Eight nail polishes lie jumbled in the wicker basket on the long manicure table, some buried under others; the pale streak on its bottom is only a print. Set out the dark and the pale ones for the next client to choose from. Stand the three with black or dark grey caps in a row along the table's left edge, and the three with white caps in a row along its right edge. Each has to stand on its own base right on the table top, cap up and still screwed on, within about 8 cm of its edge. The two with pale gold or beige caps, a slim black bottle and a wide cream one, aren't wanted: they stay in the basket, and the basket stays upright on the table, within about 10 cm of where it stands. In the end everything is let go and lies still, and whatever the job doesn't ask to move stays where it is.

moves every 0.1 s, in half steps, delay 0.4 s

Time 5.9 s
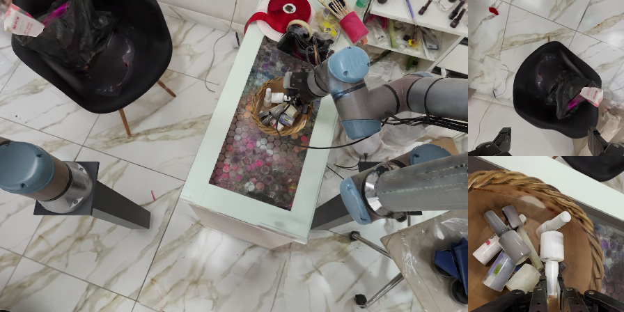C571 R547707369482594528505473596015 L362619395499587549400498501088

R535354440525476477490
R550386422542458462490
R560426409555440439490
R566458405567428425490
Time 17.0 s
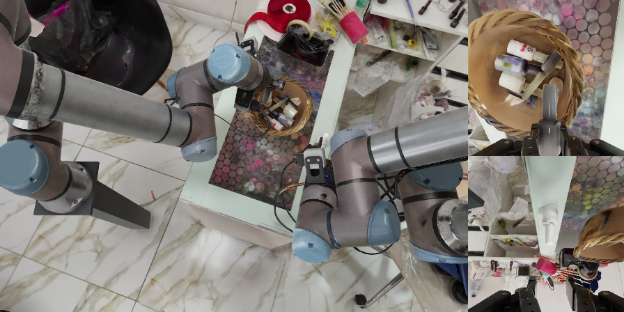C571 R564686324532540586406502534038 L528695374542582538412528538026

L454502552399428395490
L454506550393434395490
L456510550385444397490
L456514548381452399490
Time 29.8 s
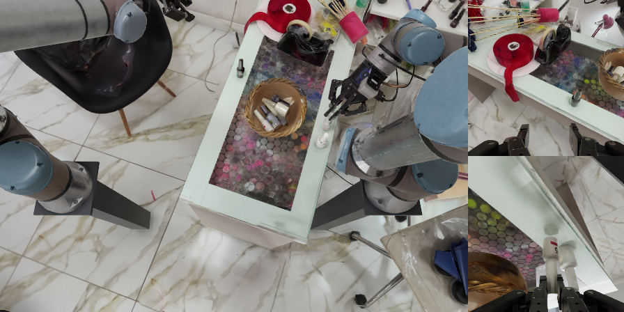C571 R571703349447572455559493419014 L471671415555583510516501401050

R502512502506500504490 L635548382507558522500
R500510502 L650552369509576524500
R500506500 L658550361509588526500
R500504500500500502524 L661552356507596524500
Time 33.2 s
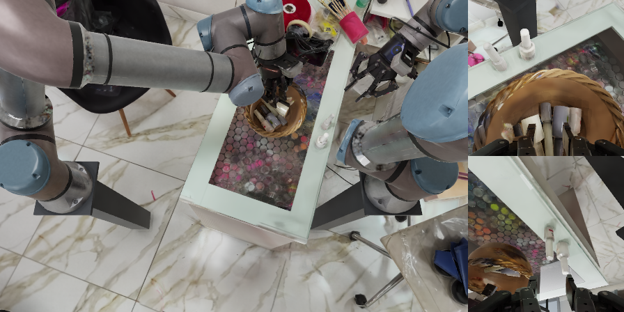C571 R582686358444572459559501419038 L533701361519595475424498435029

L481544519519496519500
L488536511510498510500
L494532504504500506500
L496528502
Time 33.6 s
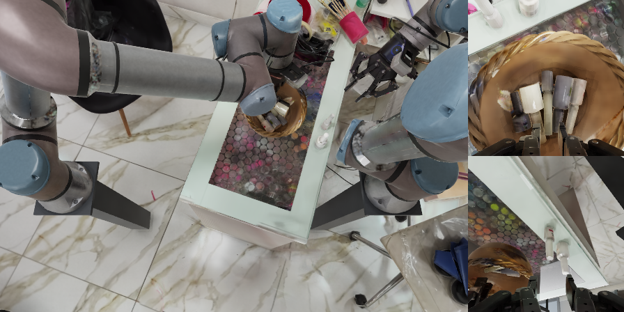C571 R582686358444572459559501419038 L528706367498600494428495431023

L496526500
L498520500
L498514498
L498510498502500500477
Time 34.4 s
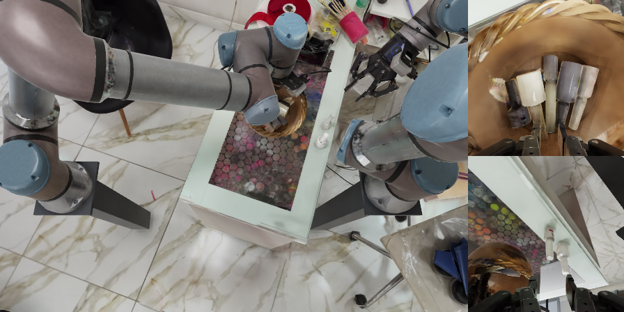C571 R582687358444572459559501419038 L526713369492600501429495429023

L500500500500500500490
L500500500500500500490
hold
L500480500502504498490
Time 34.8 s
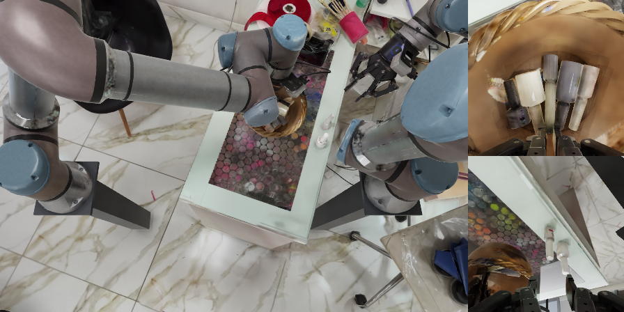C571 R582687358444572459559501419038 L525714369492600501429495429011

L502462500502508496490
L508442502511536481490
L516424503520562467490
L530426505536588456490
L542430504548606450490
L556442505560616449490
L566452505570620451490
L572464505580618456490
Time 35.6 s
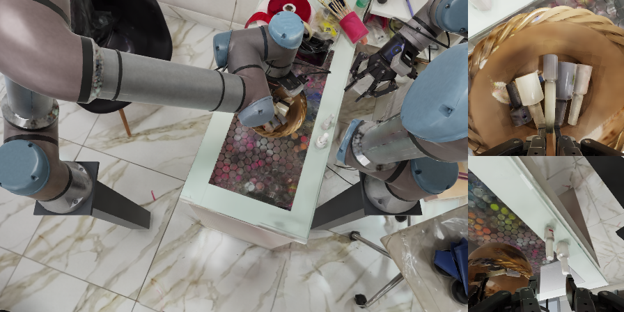C571 R582687358444572459559501419038 L526709369498600505421502438011

L576472504590616460490
L578480502591602468490
L578490502587588474490
L566496501567562481490
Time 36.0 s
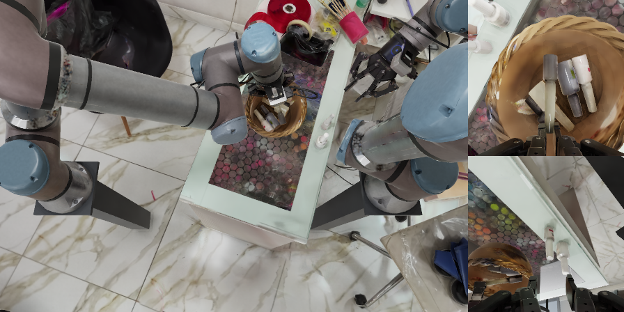C571 R582687358444572459559501419038 L533702370526594521406529484011

L556504501547540488490
L538512500528522493490
L524516501516512497490
L516512501508506498490
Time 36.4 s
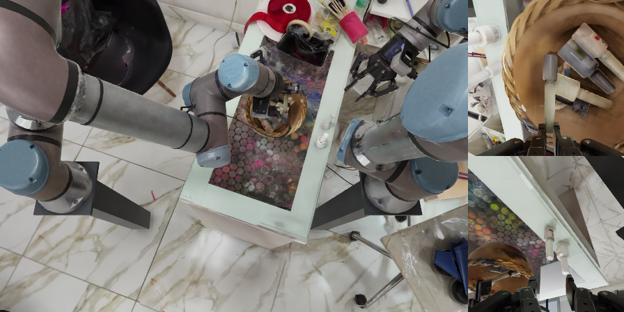C571 R582687358444572459559501419038 L543700370552578535416539537011

L510508502
L506504500502502500514
L504502500500500500509
L502500500500500500509
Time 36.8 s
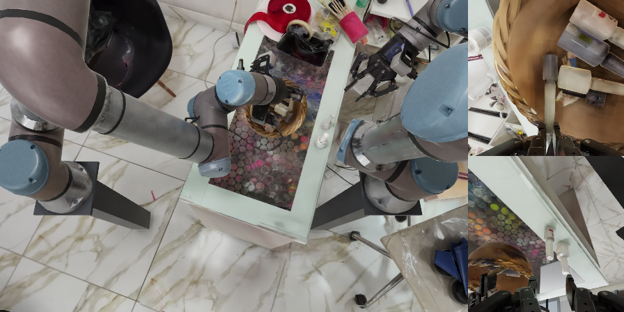C571 R582687358444572459559501419038 L548701370560570539423535553011

L502500500500500500509
L488486491
L475472483
L460462468
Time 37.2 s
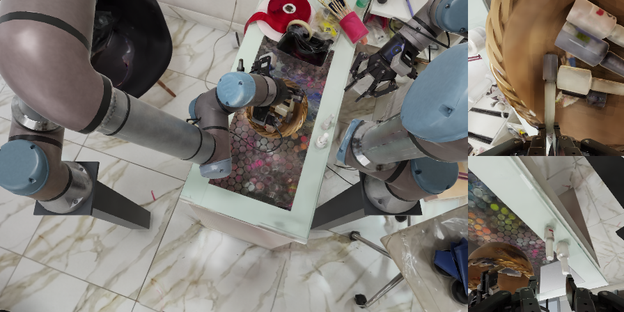C571 R582687358444572459559501419037 L548702370560569540424535554015

L448454456
L450464452497510520511
L454474454492520542511
L462486460485532567511
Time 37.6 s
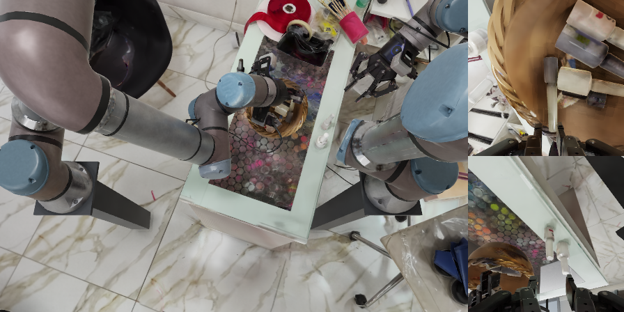C571 R582687358444572459559501419037 L548701369560569540424535555019

L466492466480544583511
L471494469472554593500
L469494469467560600500
L468494467462562594500
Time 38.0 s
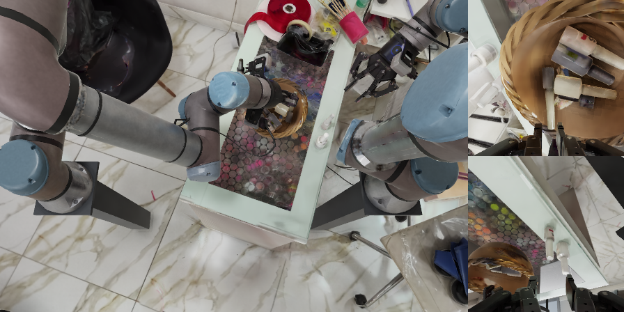C571 R582687358444572459559501419037 L542697364556574537423530557024

L466496466458560588500
L473498473467544564500
L479496481476530541500
L488496491487516523500
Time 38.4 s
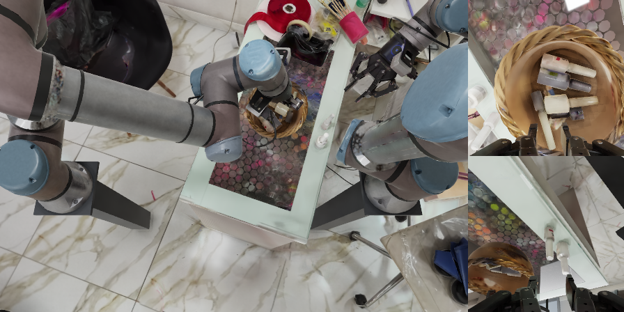C571 R582687358444572459559501419037 L540697360530593520430508571030

L492498496492508510500
L496498498496504506500
hold
hold
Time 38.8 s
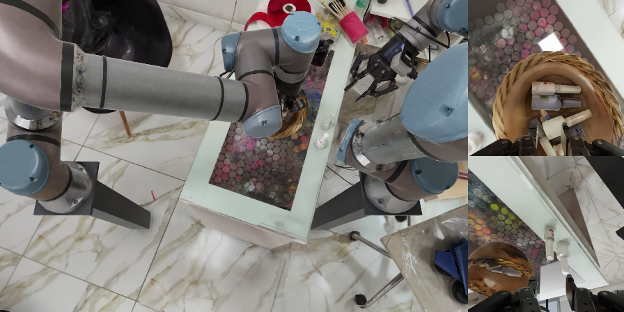C571 R582687358444572459559501419037 L537697356504600502444500583030

hold
hold
hold
hold
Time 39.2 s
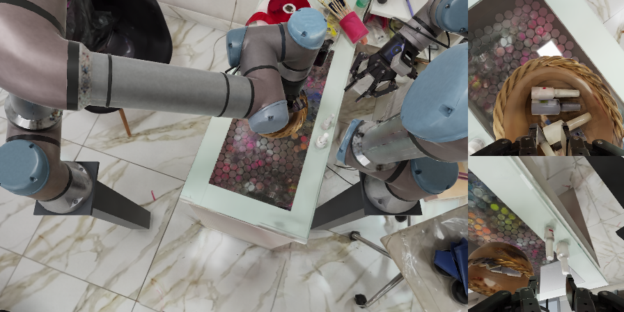C571 R582687358444572459559501419037 L536697356500600500447500585030

L492520490502498498470
L483538481502496498470
L479556477502496500470
L479566475
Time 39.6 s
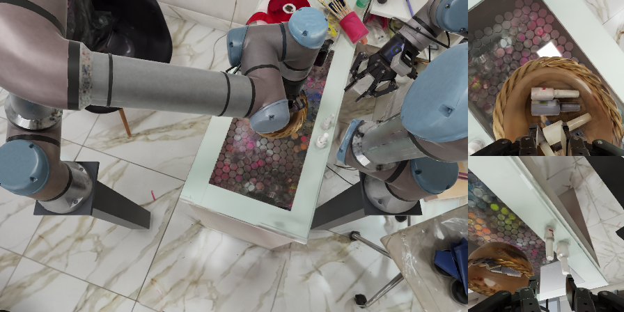C571 R582687358444572459559501419037 L536697356499600500447500585030

L483562481500498500486
L487558487
L492550492
L496540496
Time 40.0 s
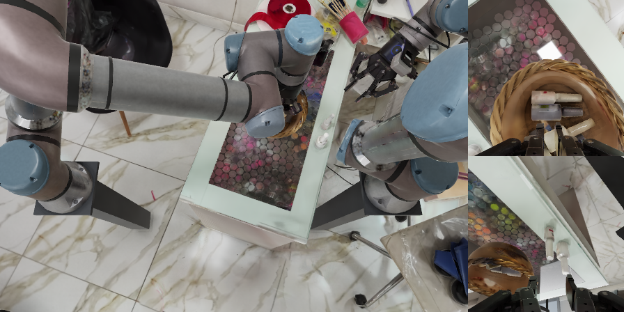C571 R582687358444572459559501419037 L534701354500600500446500584008

L498534496
L498530498
L498522498
L498516498
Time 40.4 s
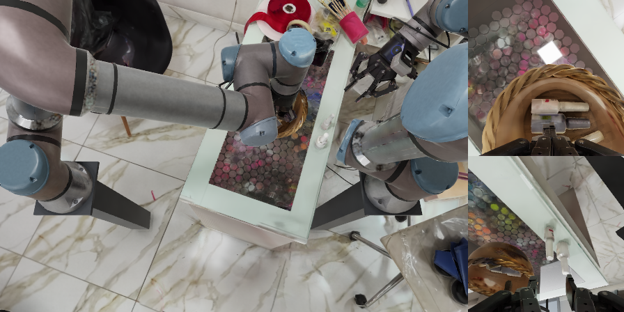C571 R582687358444572459559501419037 L533707353500600500445500584000

L500510498
L500506498
L500504498
hold
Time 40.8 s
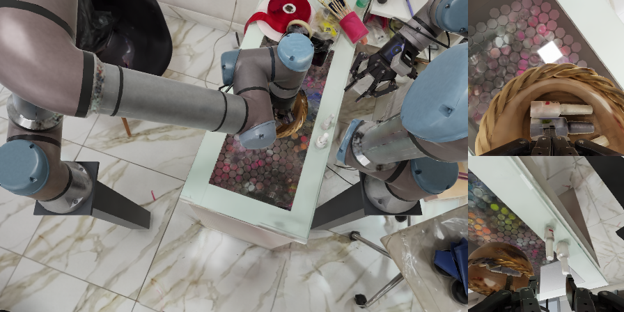C571 R582687358444572459559501419037 L533711353500600500445500584000

hold
hold
hold
hold
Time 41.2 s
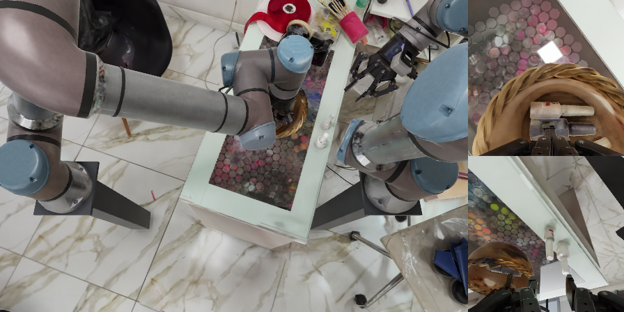C571 R582687358444572459559501419037 L533712353500600500445500584000

L500502500
hold
L500504500
L500506500
L500504500
L500506500
L500506500
L500506500
L500500500
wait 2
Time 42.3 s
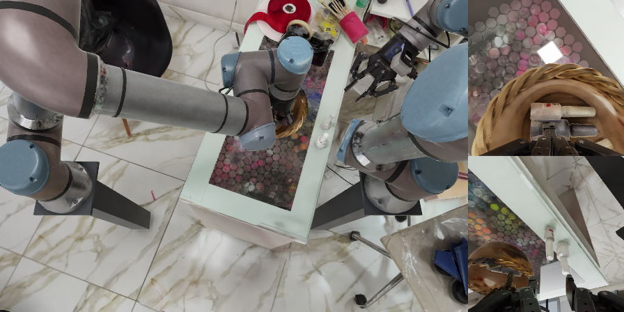C571 R582687358444572459559501419037 L533713352500600500445500584000

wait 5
L504500504
L508500506
L512502507
L512504509
L512510509
L510510510
L510510508
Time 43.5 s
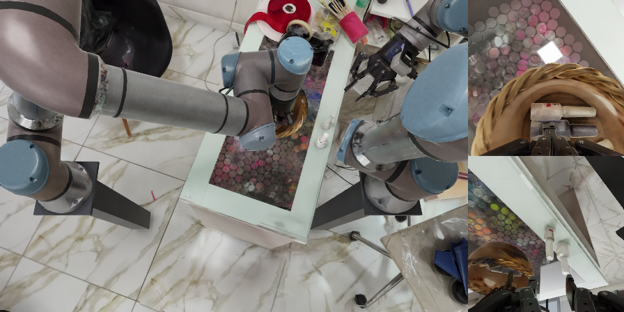C571 R582687358444572459559501419037 L533713352500600500445500584000

L508510508
L508510508
L508510508
L506510506
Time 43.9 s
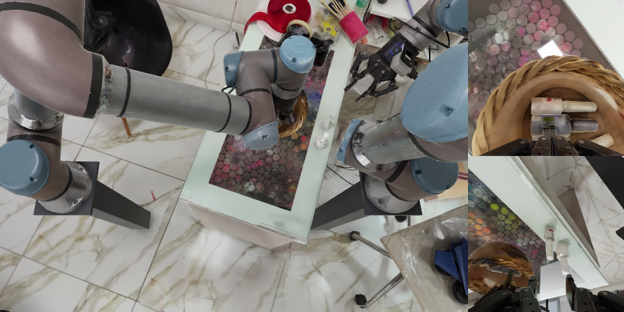C571 R582687358444572459559501419037 L534713353500600500445500584000

L504510506
L504508506
L504508506
L504508506
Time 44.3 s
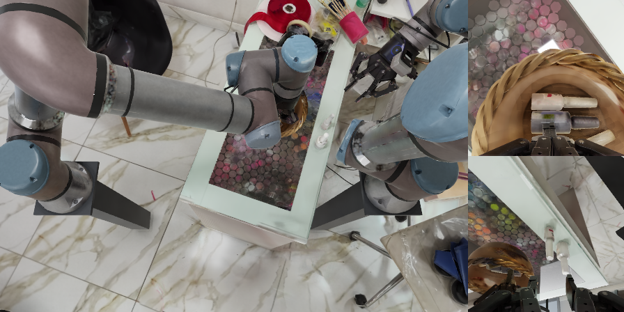C571 R582687358444572459559501419037 L536713354500600500445500584000

L504506506
L504506506
L504506506
L504506506
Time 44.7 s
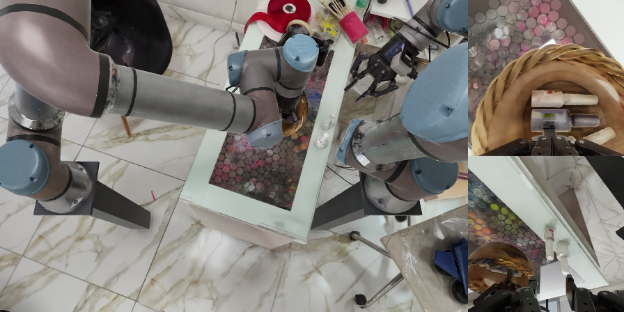C571 R582687358444572459559501419037 L537713355500600500445500584000

L504506504
L502506504
L502506502
L500508502
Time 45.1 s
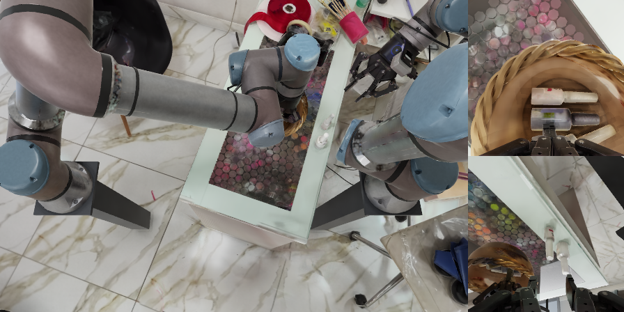C571 R582687358444572459559501419037 L537714355500600500445500584000

L500506502
L500500500
hold
L500498500
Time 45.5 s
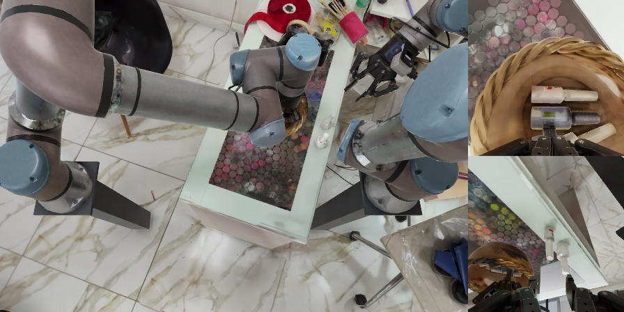C571 R582687358444572459559501419037 L538714355500600500445500584000

hold
hold
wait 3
L498480500
L496460500
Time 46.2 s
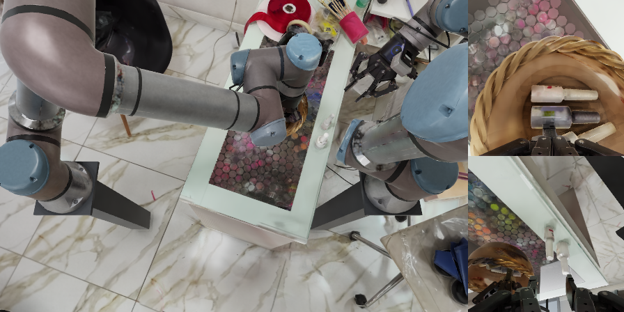C571 R582687358444572459559501419037 L538714355500600500445500584000

L488438507
L483420515
L479426519496466496540
L477438521492434494540
L479454517488396493540
L481466515482370495540
L481476513478354497528
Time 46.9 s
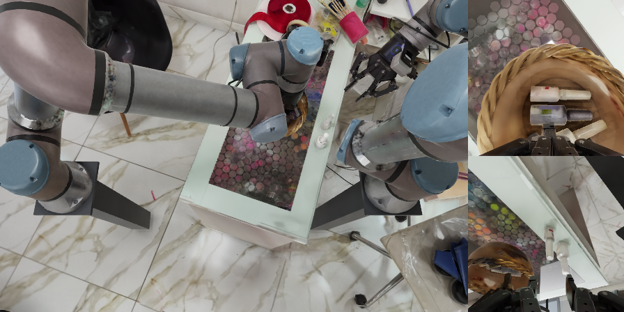C571 R582687358444572459559501419037 L537708356499600500445500583000

L483478513476346499513
L485482513472342503500
L485482513470340505500
L483484515470350507500
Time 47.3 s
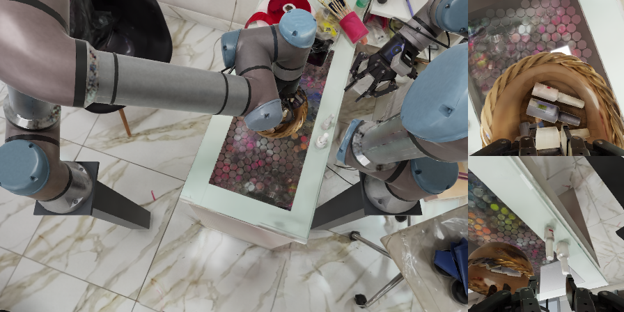C571 R582687358444572459559501419037 L534702358502600496419504558036

L479482517470360509500
L483486515478398507500
L488490511484432505500
L492492506492462502500
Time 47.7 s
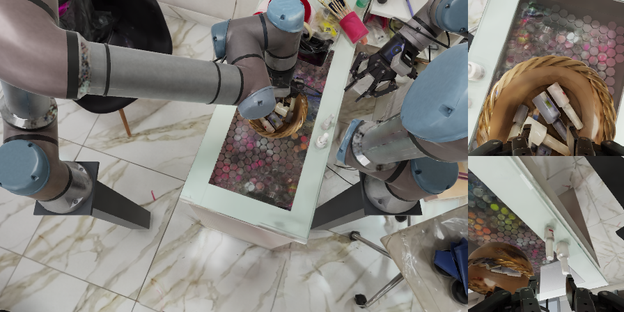C571 R582687358444572459559501419037 L532700360507599488400507496044

L496496502496480502500
L498496500498492500500
hold
hold
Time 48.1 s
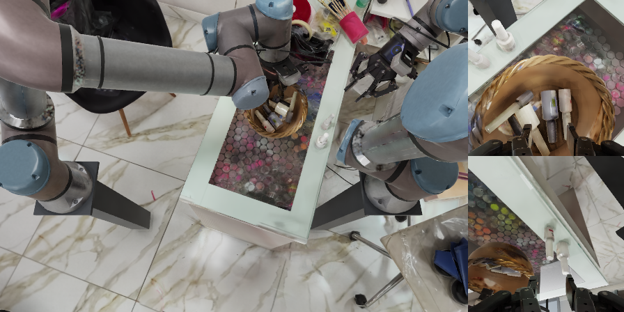C571 R582687358444572459559501419037 L530699362511598483413501451044

hold
hold
hold
hold
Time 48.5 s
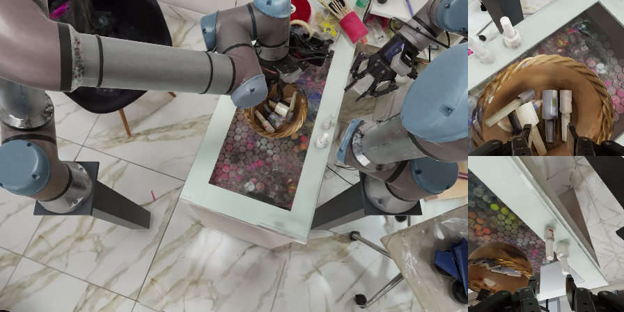C571 R582687358444572459559501419037 L530698362511598482416500446044

hold
L507516488502500504489
L515532477504498506489
L522554467506498508489
L526572461506496510490
L524576465506498508500
L521576469504498508500
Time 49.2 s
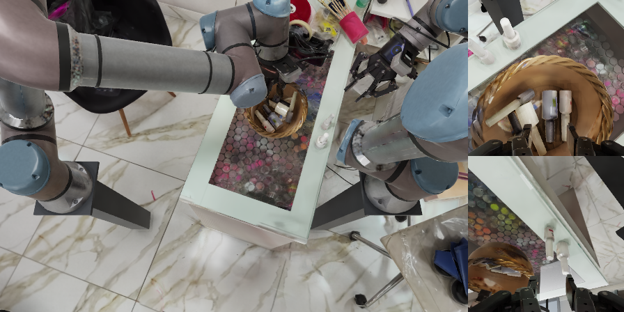C571 R582687358444572459559501419037 L530698362511598482416500446044

L513566477504498506500
L509556484
L506546490
L504538492
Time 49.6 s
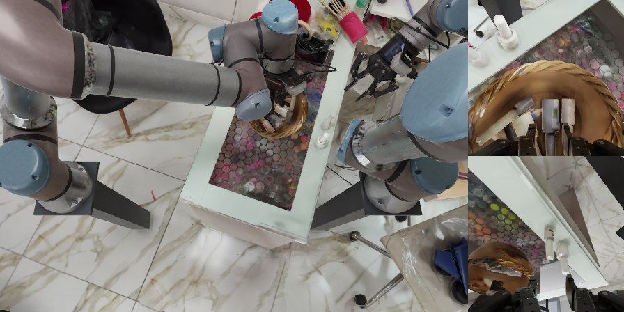C571 R582687358444572459559501419037 L533705358509598485416499446033

L502534494
L500530496
L500528496
L500528496
